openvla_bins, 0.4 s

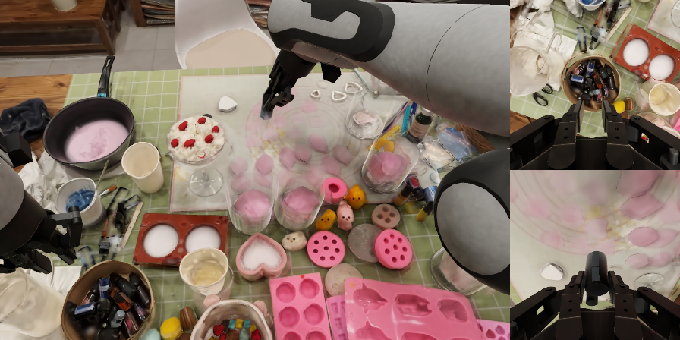R 34 -162 807, -41 51 76, 3 84 -55, 27. L -269 117 471, 0 54 84, 90 -36 23, 24. Camera 721, 0 -54 -84

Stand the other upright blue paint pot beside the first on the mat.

87 138 147 127 127 125 1 128 128 128 128 128 128 71
